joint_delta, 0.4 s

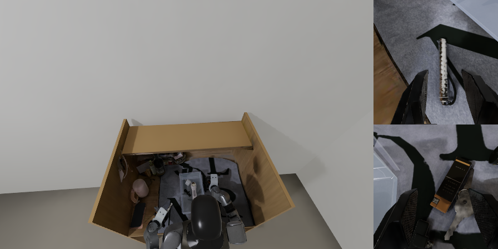R joints -26 -17 15 -11 56 51 -43, 344 -85 49, 75 10 -65, 4 -99 -11, 52. L joints 47 22 31 -45 -8 23 -49, 132 218 69, 67 -30 -67, -49 -86 -10, 35. Camera -93 65 1111, 69 2 -72, 1 -100 -2

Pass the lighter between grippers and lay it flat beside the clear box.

R496498496502501499501501 L500500500500500500500501
